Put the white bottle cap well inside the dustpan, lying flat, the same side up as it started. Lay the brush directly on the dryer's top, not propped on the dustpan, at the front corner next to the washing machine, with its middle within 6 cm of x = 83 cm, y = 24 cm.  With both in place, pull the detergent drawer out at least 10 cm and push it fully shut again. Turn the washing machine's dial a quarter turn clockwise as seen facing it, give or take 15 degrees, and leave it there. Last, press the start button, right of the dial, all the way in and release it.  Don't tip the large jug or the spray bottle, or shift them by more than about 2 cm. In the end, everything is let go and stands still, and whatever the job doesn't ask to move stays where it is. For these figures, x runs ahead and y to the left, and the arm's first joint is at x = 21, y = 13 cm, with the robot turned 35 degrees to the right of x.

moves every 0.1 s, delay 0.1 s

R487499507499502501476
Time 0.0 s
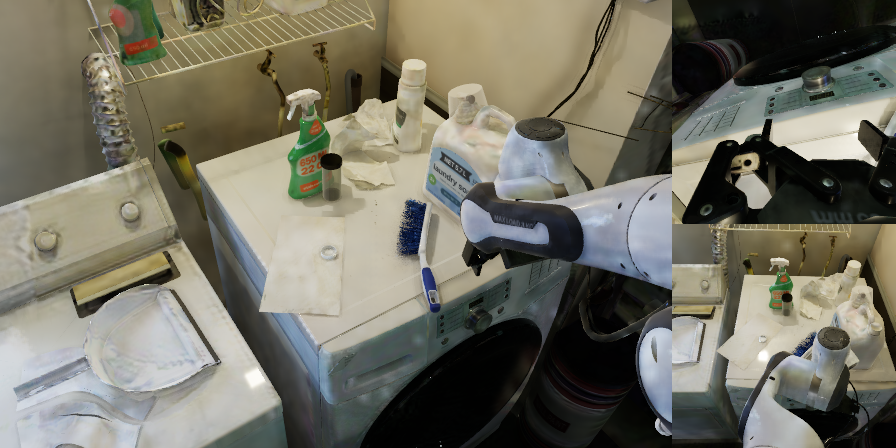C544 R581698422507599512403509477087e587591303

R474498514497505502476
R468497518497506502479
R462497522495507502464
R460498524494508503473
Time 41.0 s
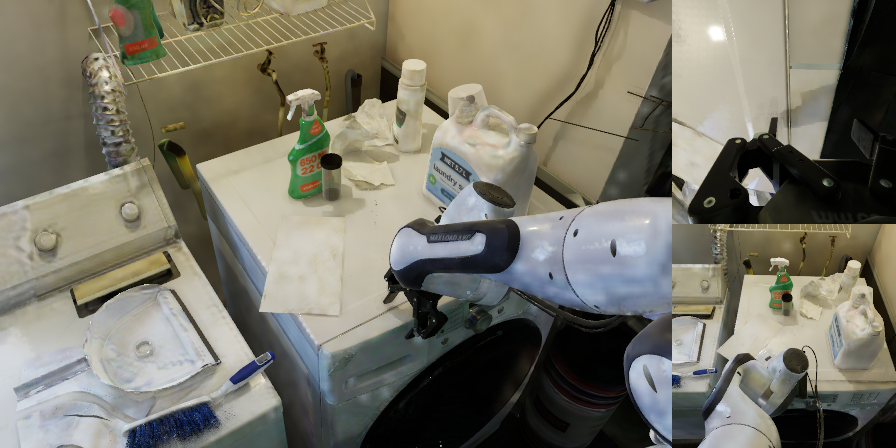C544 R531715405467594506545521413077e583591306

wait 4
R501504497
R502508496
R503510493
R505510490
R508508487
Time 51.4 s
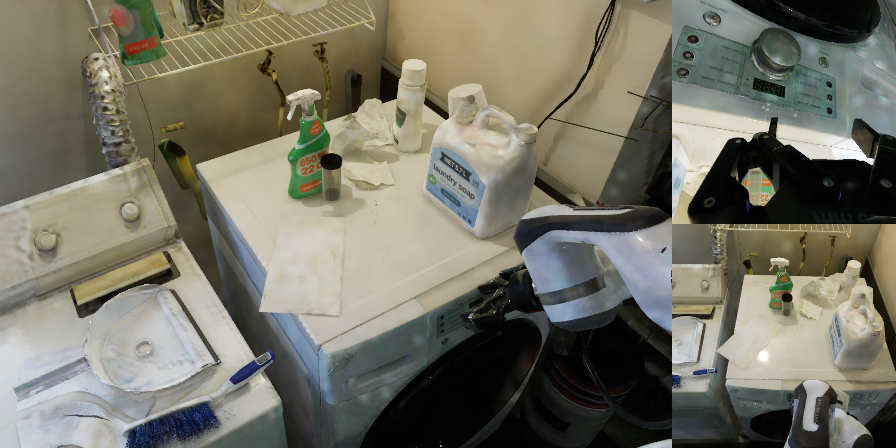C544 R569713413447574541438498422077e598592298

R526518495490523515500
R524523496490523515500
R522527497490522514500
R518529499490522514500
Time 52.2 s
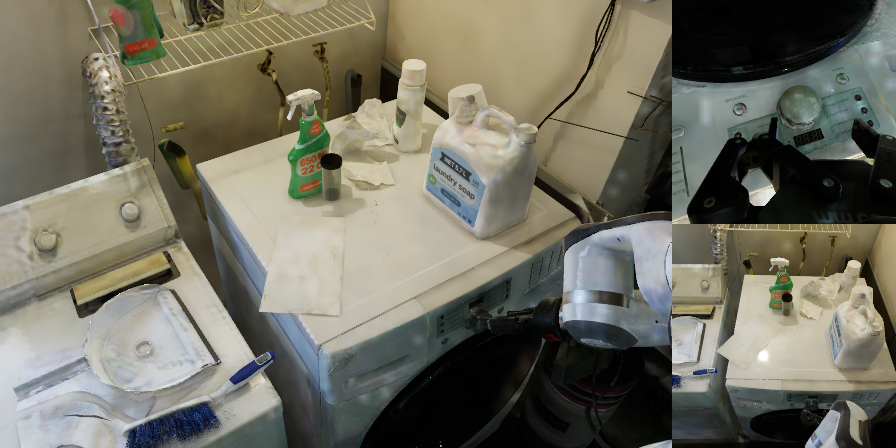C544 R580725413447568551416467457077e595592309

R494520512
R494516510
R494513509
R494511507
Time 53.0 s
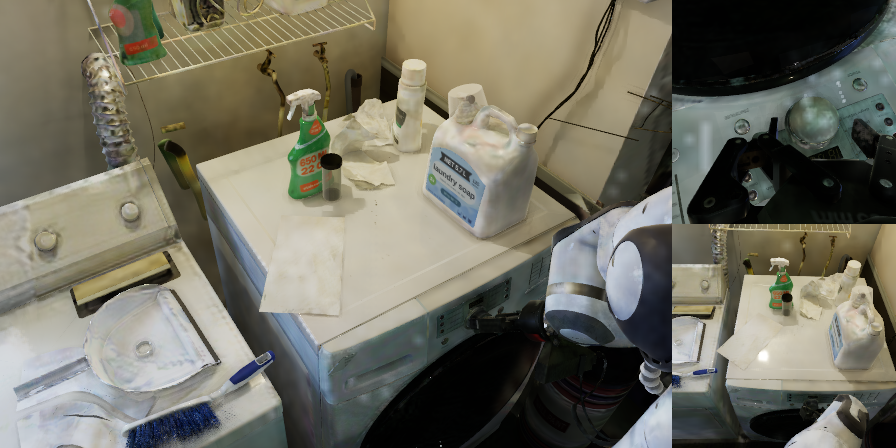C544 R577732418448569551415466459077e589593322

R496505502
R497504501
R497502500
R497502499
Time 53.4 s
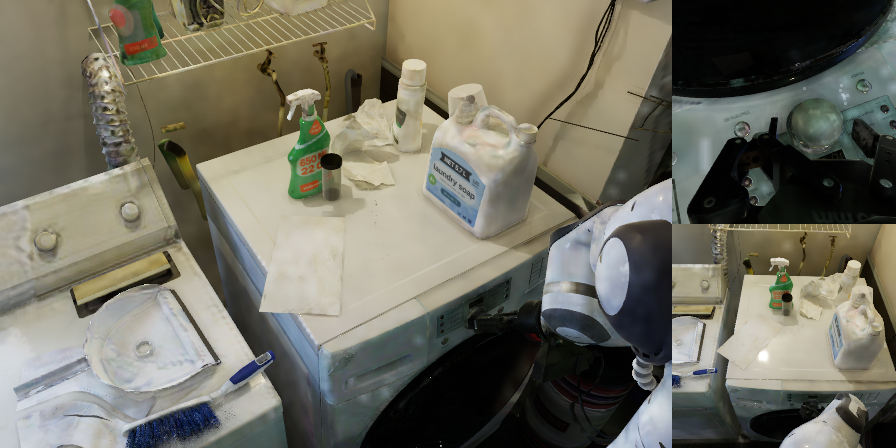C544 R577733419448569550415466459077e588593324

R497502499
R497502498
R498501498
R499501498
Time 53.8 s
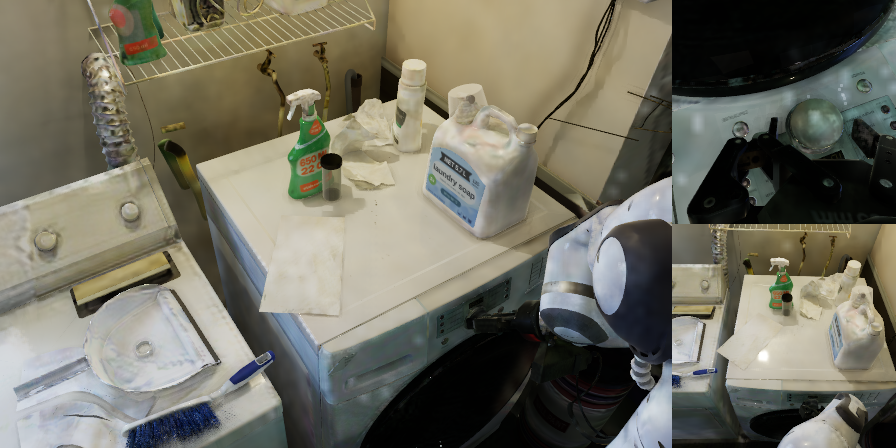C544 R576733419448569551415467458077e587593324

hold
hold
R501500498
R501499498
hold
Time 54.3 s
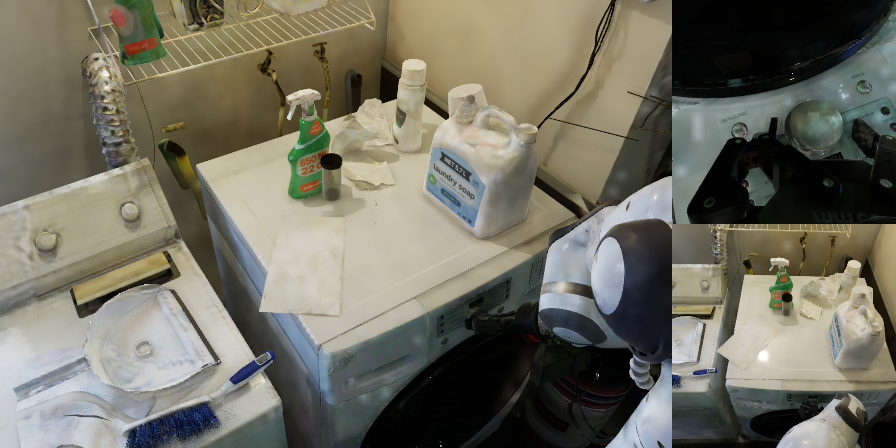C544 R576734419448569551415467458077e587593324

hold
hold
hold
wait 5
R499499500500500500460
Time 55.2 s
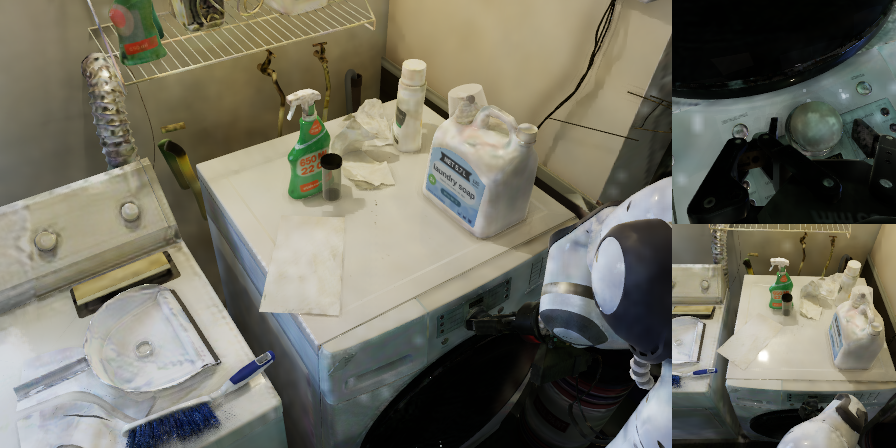C544 R576734419448568551415467458077e587593324

R500499500500500500460
R500500500500500500460
R500500499500500500460
R500501499500500499460
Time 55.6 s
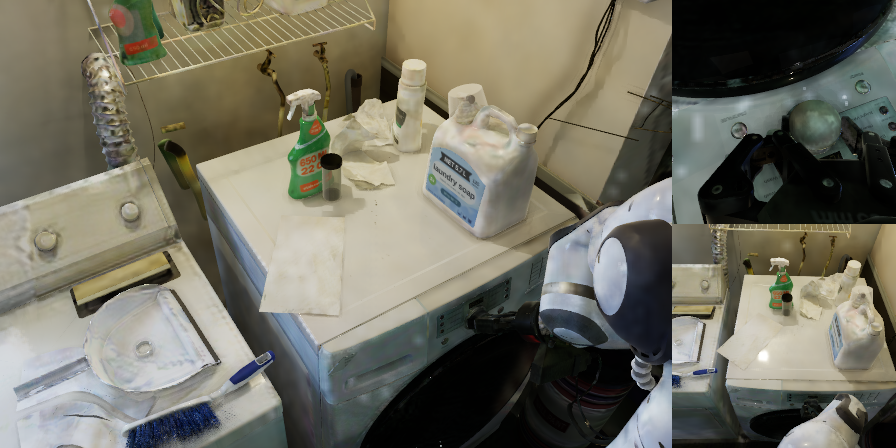C544 R576733419448568551415467458051e587593324

R500501499500499500460
R500501499500499500460
R500501499500499500460
hold
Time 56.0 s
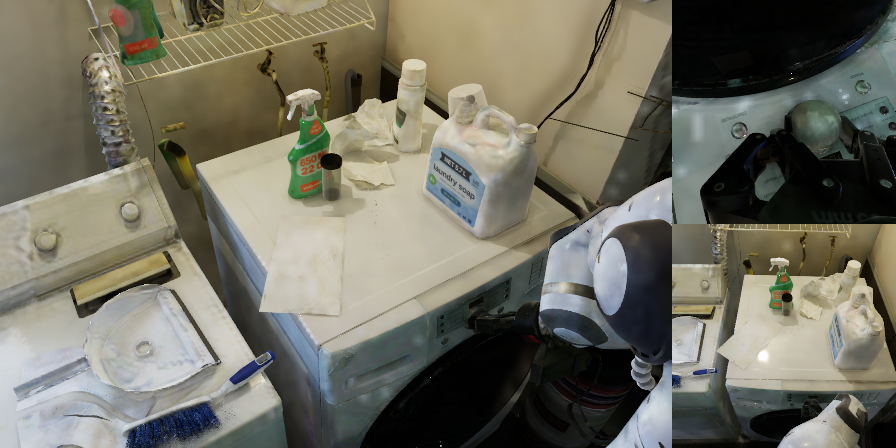C544 R576733419448568551415467458051e587593324

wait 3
R500500499496501507490
R499500499492503514490
R499500499488504520490
R499500499485505523490
R499500499484505525490
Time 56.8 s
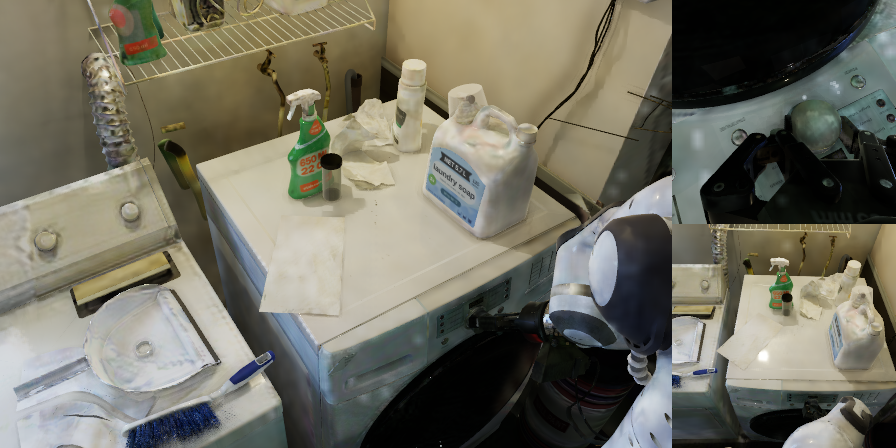C544 R576733419440564548420452464051e587594328

R499500499483505525490
R498499499483505526490
R498499499482505526490
R498499499482505526490
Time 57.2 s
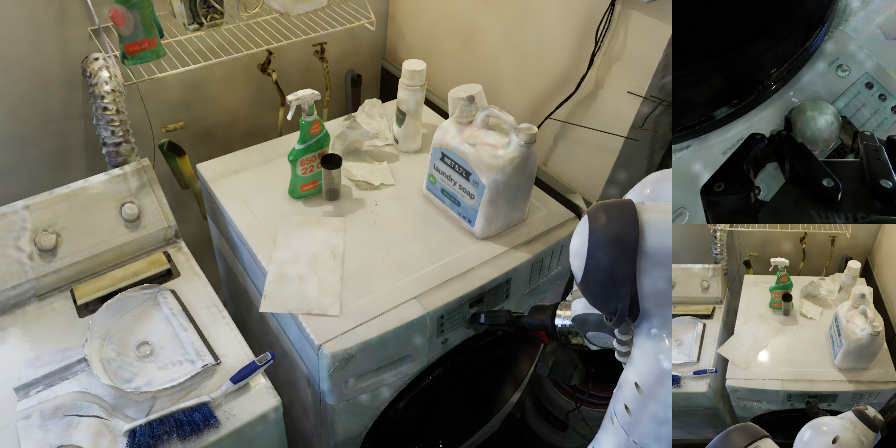C544 R576733419428554544433430476051e586598336

R498499499482504526490
R498499499481504526490
R498499499481504527490
R498498499481503527490
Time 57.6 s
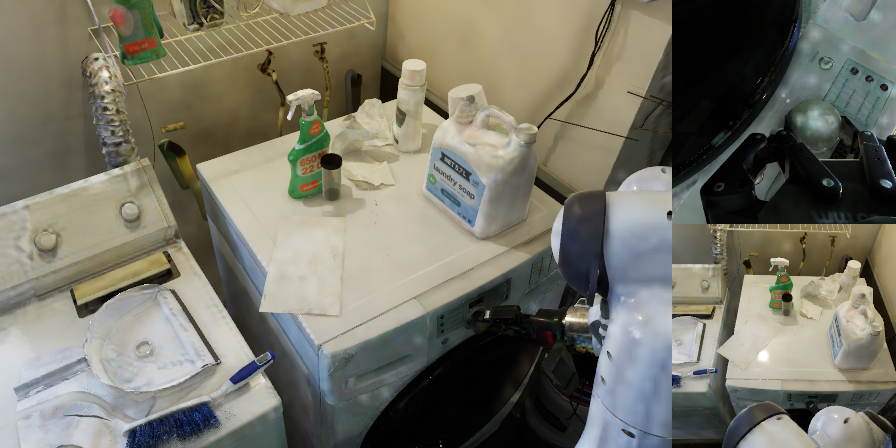C544 R576733418419541542451413489051e587603346

R498498499481503527490
R498498499481503527490
R498498499481503528490
R498498499481504528490
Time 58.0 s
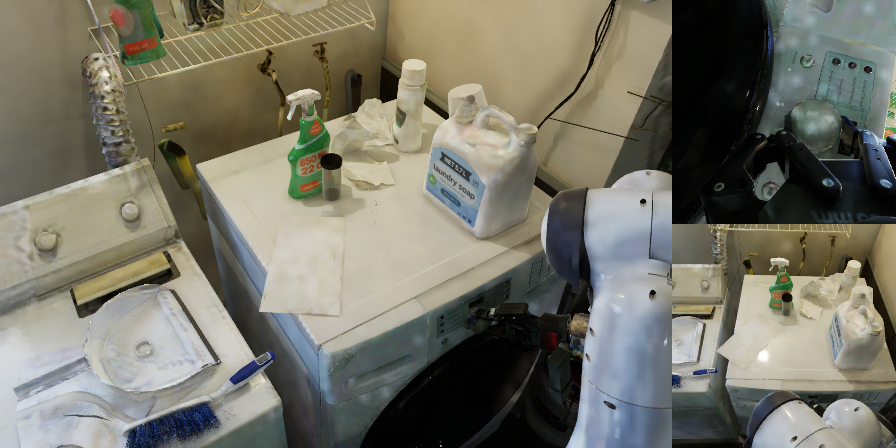C544 R575733418413526541473404504051e589610356

R498497499481504528490
R498497499481504528490
R498497499481504528490
R498497499481503529490
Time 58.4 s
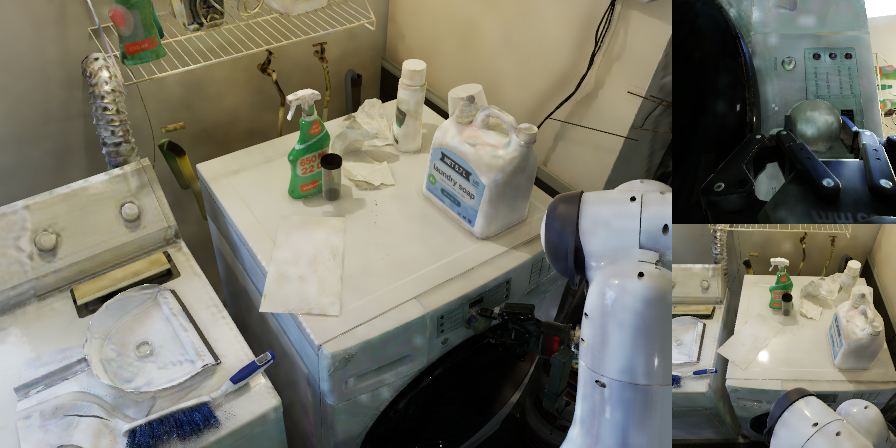C544 R575732418411511544498402519051e593617363

R498497499482503529490
R498497499486501522490
R498497499490500515490
R498497499494499509490
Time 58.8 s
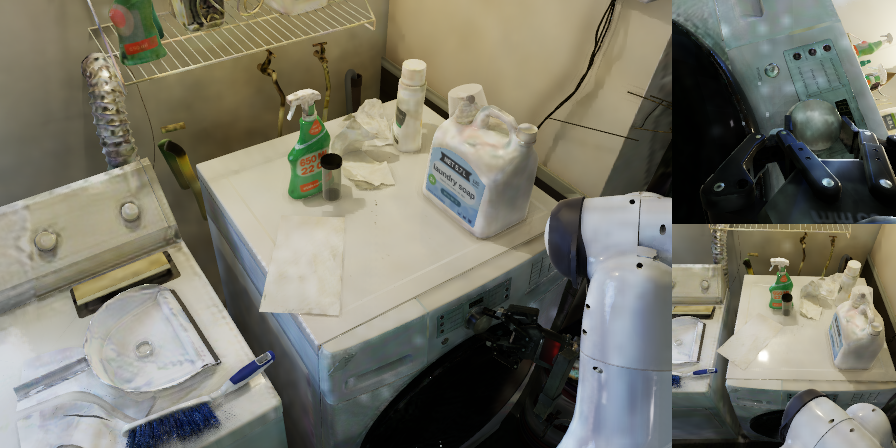C544 R575732418412499547518406531051e597622367

R498497499496498507490
R498497499496498506490
R498497499496498506490
R498497499497498505490
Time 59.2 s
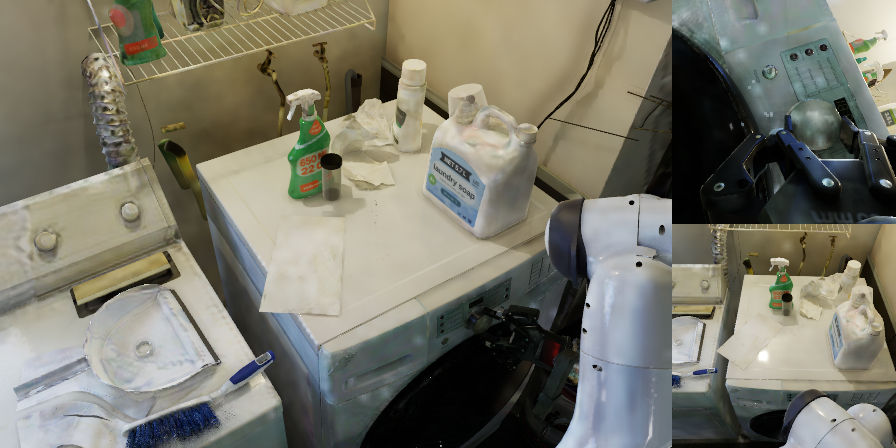C544 R575732418412497547520407532051e597624368

R498497499497498504490
R498497499498498502490
R498498499
R498498499
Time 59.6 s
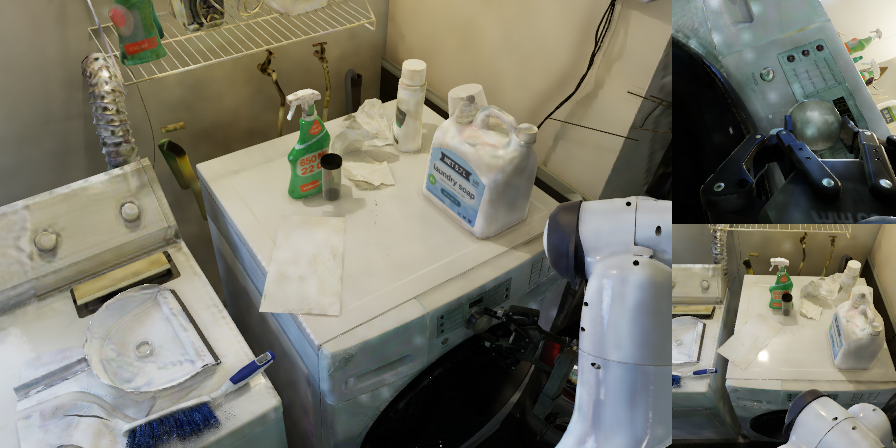C544 R575732418412495547523409534051e598625369

R498498499
R498498499500499500516
R498498499500499500516
R498498499500499500516
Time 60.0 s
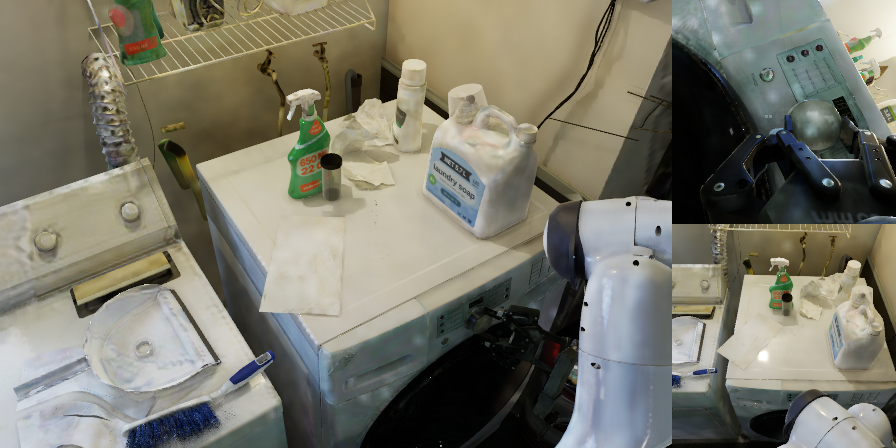C544 R575731418411494546524409535056e598625369

R500501500501500498511
R503507502501502496500
R504509502501502496500
R504509502501502496500
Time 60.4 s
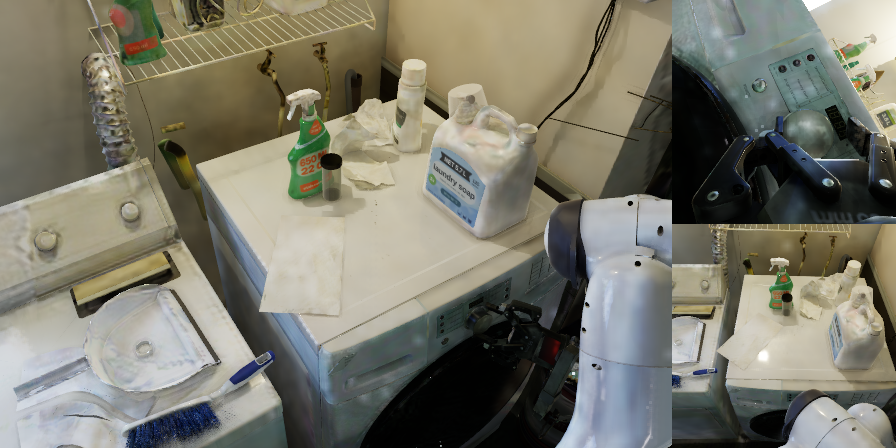C544 R574729418411492544525410535067e597624368

R504509502501502496500
R503508502501502497500
R502505502
R502503502
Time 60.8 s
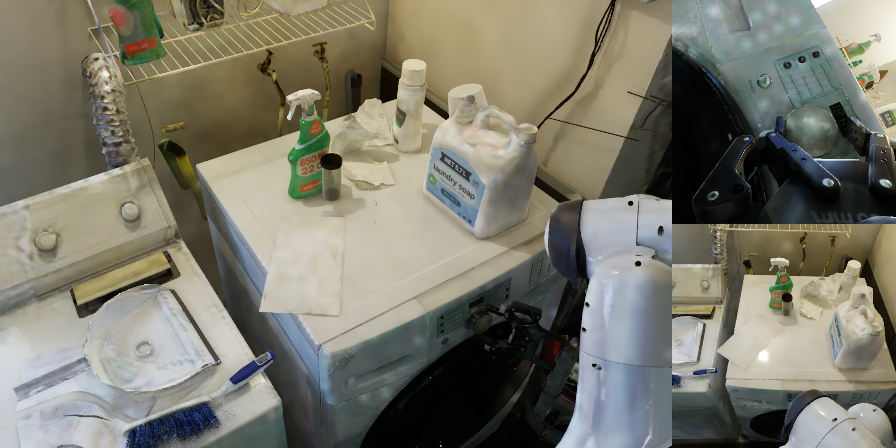C544 R574731418411495545523409534067e598624368

R501502501
R509500488
R517498476
R521496469
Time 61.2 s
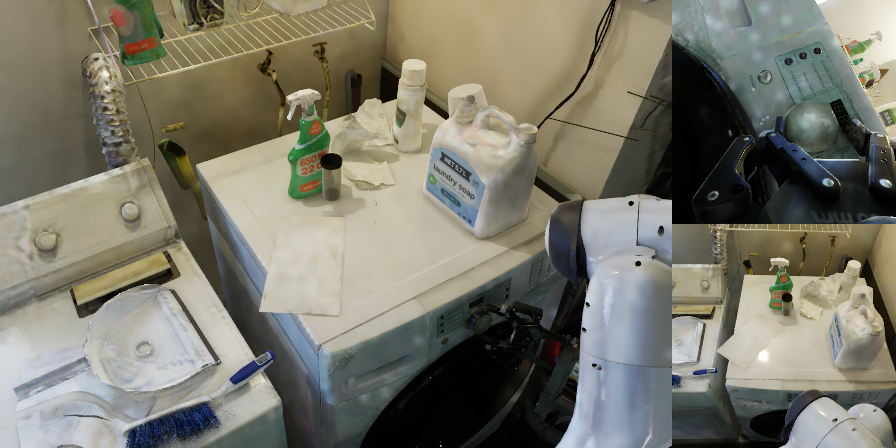C544 R576731417411496546522408534067e599624368

R528501480
R531506495
R527509504500498503500
R525513515500496503460
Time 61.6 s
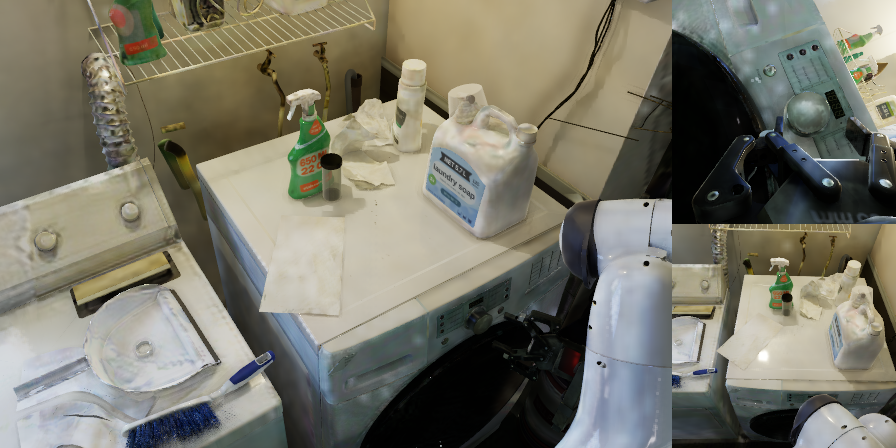C544 R586733414413498550521408533067e603625368

R521515521500495503460
R516513522499495504463
R510510524499495505460
R505507523499496505460
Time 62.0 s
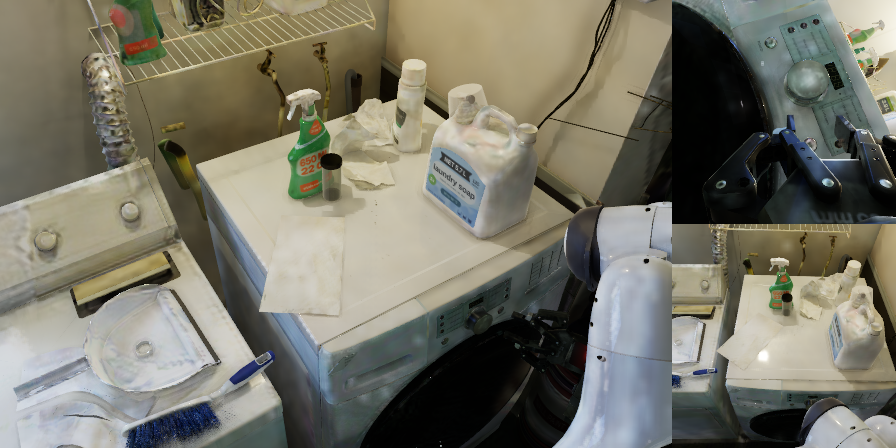C544 R592736420412499548520408533037e606630370

R502505518499497505462
R498503514499498505470
R496503511499498505480
R494503511498499505489
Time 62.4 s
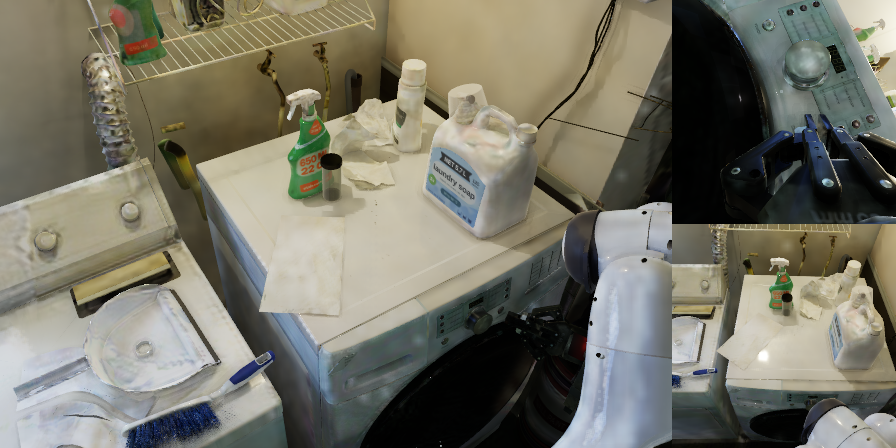C544 R592737425412498547520408533002e606632372

R493503510498499504500
R494503508498499504500
R494504507498498503500
R494505508498498503500
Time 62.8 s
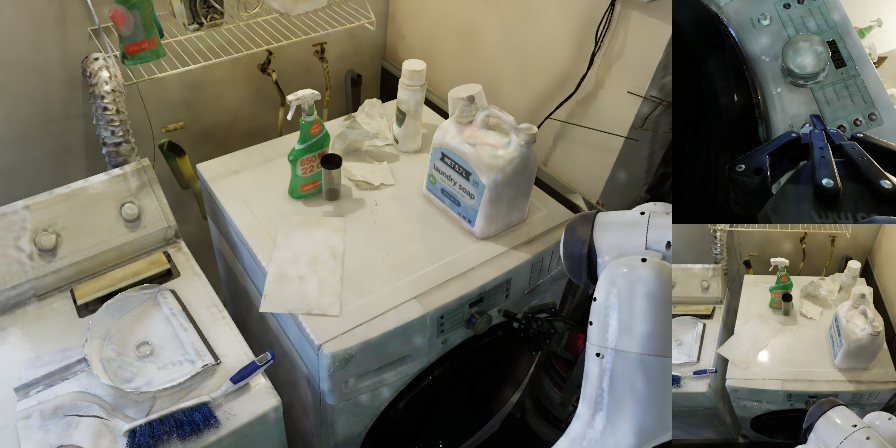C544 R591737427412496547521408532000e606633372

R493505509498498503500
R493506510498499503500
R494507507498499502500
R495506506497499502500
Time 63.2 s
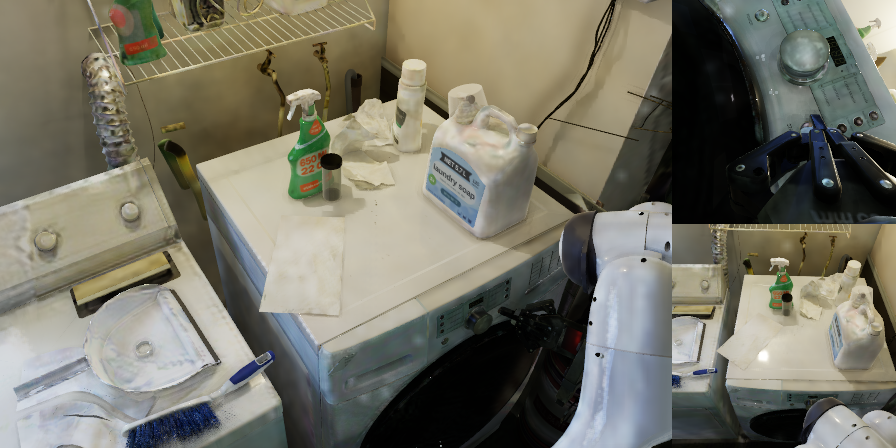C544 R591737429412496547522408532000e606633372

R495506506498499502500
R495506506498499502500
R495506506498499502500
R495506506498499502500
R495506506498499502500
R495506506
R502503495
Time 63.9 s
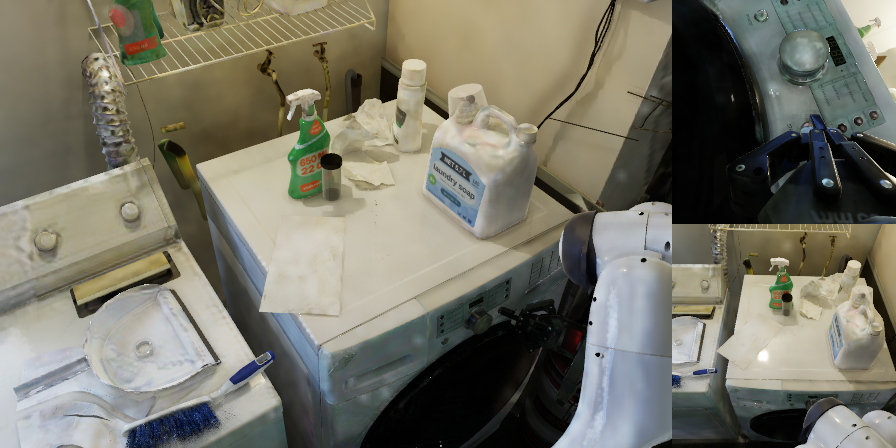C544 R591737429412496547522408533000e606633372

R509501485
R516495475498499502530
R519489467499498502530
R518484465499498502528
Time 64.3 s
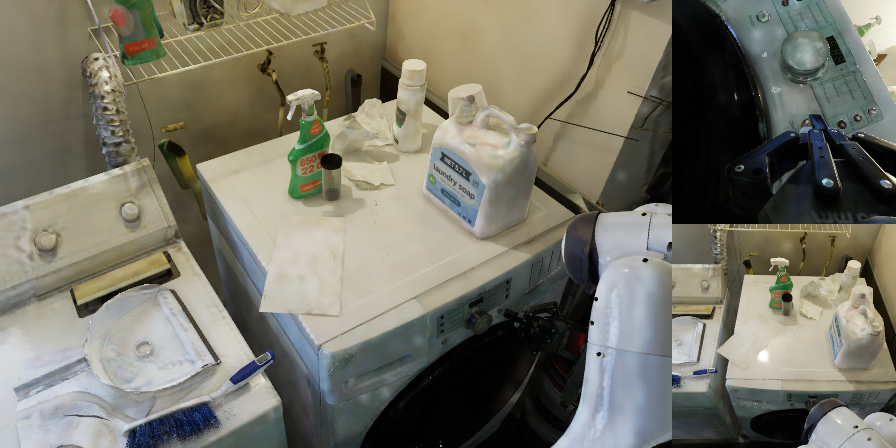C544 R594737426412497547522409534010e608633372

R512483472500498502520
R509472471501498502540
R508461469501498502540
R504464473502498502540
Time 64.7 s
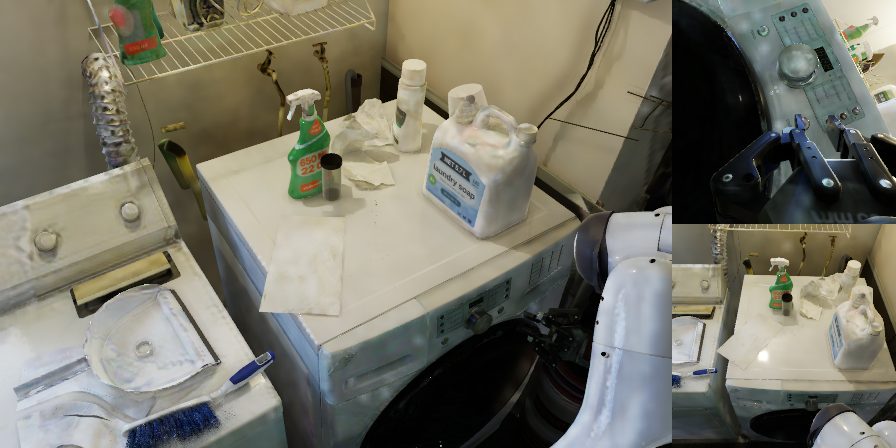C544 R599734420412497547522409535036e610631370

R502471480502498502540
R497480486501498502540
R495487488501498502534
R494490488500498502525
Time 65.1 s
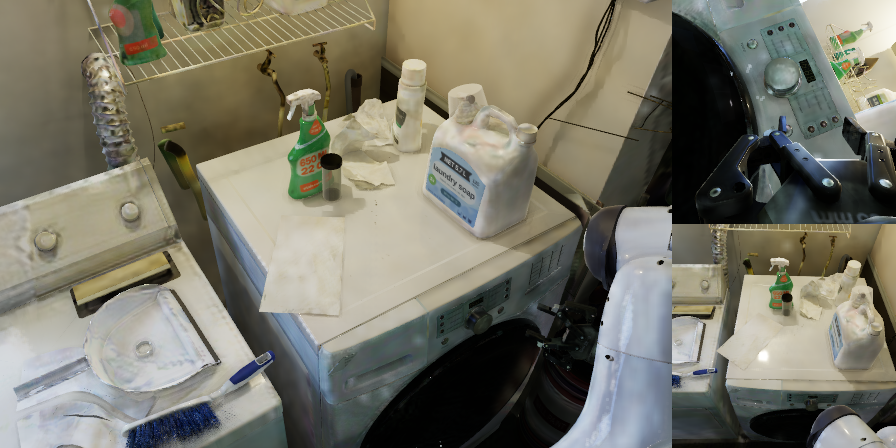C544 R601729417412497548522409534070e610627367

R495491489500498502517
R496491491501498501508
R498493494
R500495497
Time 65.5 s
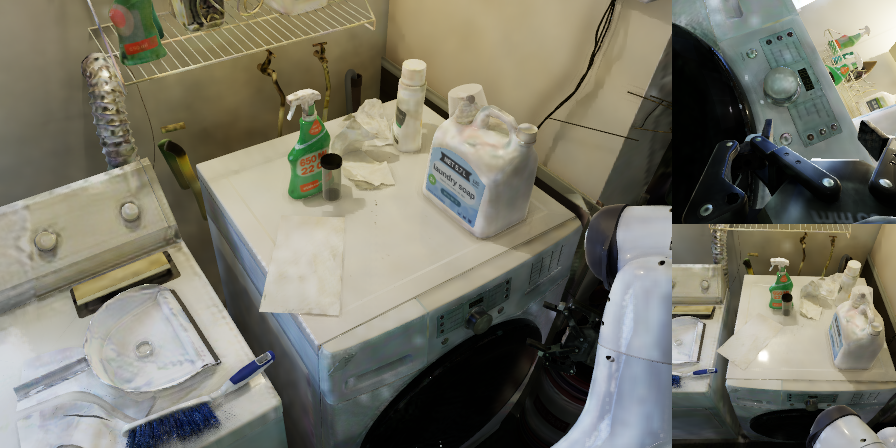C544 R600727415411495546523409534087e610626366

R500498499
hold
hold
hold
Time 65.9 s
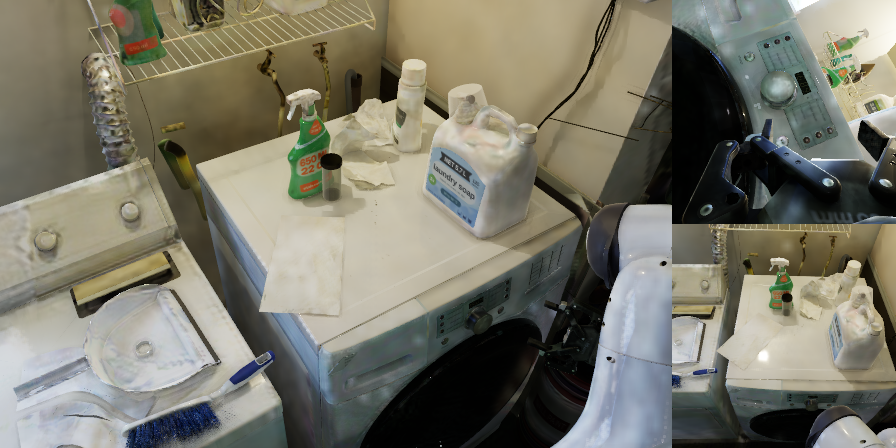C544 R599726414411495546522409534087e610625366

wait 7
R501502500
R501502500
R501502500
R501502500
hold
hold
hold
hold
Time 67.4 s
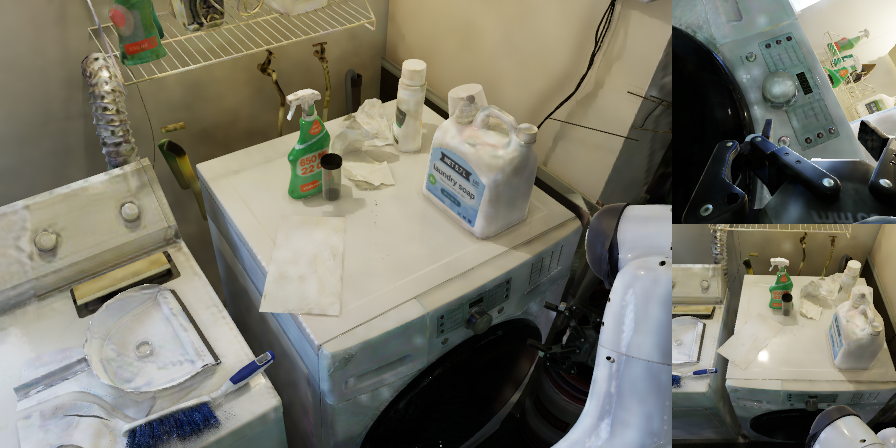C544 R599727414411495546522409534087e610626366

done
